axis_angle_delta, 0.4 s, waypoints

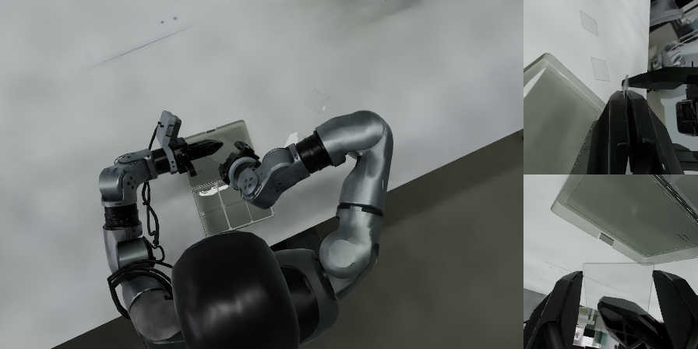R 254 -36 115, 57 15 -81, -51 84 -20, 49. L 282 -22 127, -5 -96 -28, -62 -19 76, 1. Camera 117 -45 864, 10 -5 -99, -39 -92 1

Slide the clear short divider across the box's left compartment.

right position: 0.1 0.1 0.0; rotation: 0.15 0.35 -0.93 0.6; gripper: 6.0
left position: 0.0 0.0 0.0; rotation: 0.02 0.48 -0.87 0.4; gripper: 0.0
